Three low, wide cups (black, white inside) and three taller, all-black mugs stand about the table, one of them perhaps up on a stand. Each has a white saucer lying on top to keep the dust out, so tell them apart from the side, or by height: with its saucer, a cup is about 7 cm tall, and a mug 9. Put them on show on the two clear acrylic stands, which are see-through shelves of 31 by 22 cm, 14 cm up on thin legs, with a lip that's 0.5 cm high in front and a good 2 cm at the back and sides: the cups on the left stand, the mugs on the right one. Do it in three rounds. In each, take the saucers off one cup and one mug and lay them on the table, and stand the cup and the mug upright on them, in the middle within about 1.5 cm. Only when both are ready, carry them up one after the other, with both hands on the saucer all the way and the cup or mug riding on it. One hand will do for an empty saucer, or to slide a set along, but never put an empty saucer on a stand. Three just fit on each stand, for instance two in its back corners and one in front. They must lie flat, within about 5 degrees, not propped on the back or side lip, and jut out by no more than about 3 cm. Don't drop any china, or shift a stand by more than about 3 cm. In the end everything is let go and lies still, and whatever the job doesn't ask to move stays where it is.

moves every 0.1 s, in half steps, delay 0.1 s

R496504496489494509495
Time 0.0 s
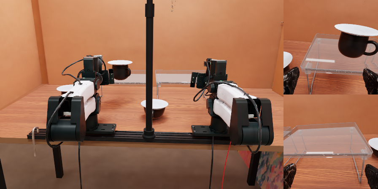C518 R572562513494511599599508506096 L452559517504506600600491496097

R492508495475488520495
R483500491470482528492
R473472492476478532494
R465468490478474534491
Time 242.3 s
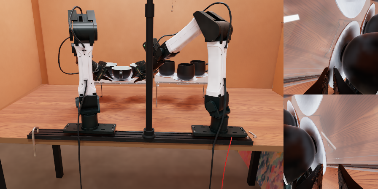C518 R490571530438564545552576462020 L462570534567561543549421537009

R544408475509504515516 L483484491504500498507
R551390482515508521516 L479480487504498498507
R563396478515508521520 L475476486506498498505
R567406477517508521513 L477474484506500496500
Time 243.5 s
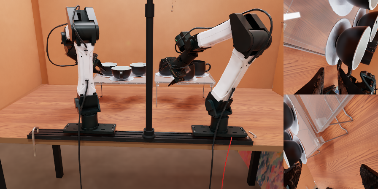C518 R529564517447569550548572450084 L453559528567561542548421538028

R563442480521500515509 L482480473510490499529
R563442480523498514505 L484484469508488497520
R561446480523498512500 L487494463504486496528
R559446480523496512500 L491502459502486494520
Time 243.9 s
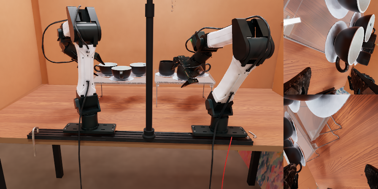C518 R543563514450569552543572446095 L449555526564560548548420537066

R557448480525494510500 L495512454497486492525
R557448482527494508500 L495516456497486492516
R555446484531492508500 L497518456497486492507
R555442486534492506500 L497518456497486492500
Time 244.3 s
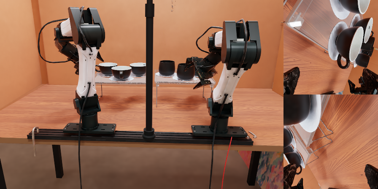C518 R557564510450569552537571440095 L447554521560560553546420539096

R557438490536490502500 L497518456497488492500
R560436496538488497500 L497518456497488492500
R558434504542488493500 L499518460497490492500
R553436510545488489500 L502516464499492492500
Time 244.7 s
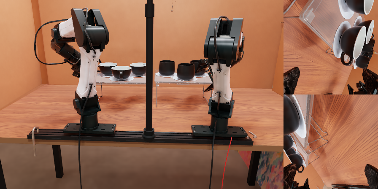C518 R569565504448568552529572437095 L445555516557561556543420543096

R545440513543488487500 L504516468499492492500
R529442516539490485500 L506516474499494492500
R527446516537492483500 L508516475499496492500
R527448514533494484500 L506516478499496492500
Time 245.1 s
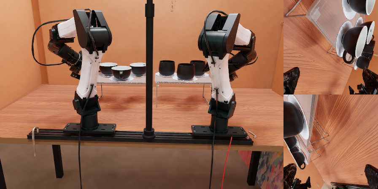C518 R576563503446564555530575442095 L444555514555561558542420544096

R529452514531496486500 L506516478499496492500
R527454516529498486500 L508514477499496492500
R525454516529498484500 L509514479499496492500
R525454516527500486500 L509514479499496492500
